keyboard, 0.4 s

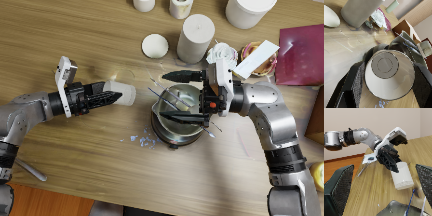R 38 488 141, -100 5 7, 8 25 96, 72. L -69 587 182, 92 21 31, 37 -71 -60, 49. Camera 705, 6 97 23, 100 -6 0

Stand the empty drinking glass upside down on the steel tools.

R> x1 L> d4 r11 s9 k1 q1 l10 x43
